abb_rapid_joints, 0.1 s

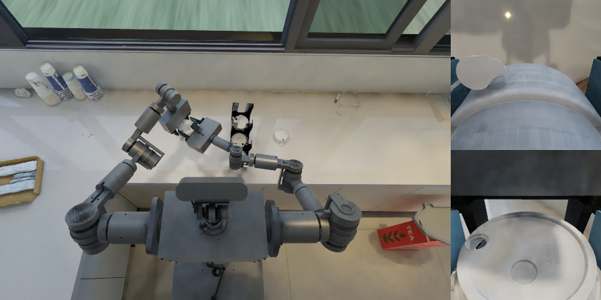R joints 151 -101 3 70 -5 -28 -115, 486 141 300, 57 79 -23, 82 -57 7, 77. L joints -153 -106 126 -55 -33 109 -100, 514 174 245, 0 -13 -99, 82 -57 7, 78. Camera -125 -20 1248, 46 -2 -89, -1 -100 1
T_ROB_R: MoveAbsJ [150.7,-100.9,2.8,70.1,-4.9,-28.5,-115.3], vmax, fine, tool0;
T_ROB_R: g_MoveTo 77.4;
T_ROB_L: MoveAbsJ [-153.0,-105.8,126.0,-55.4,-33.5,108.9,-100.1], vmax, fine, tool0;
T_ROB_L: g_MoveTo 77.5;

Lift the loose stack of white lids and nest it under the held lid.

T_ROB_R: MoveAbsJ [155.0,-101.4,-0.5,69.7,2.0,-30.0,-115.8], vmax, fine, tool0;
T_ROB_R: g_MoveTo 66.3;
T_ROB_L: MoveAbsJ [-153.3,-105.9,125.9,-55.3,-33.5,108.9,-100.1], vmax, fine, tool0;
T_ROB_L: g_MoveTo 67.3;
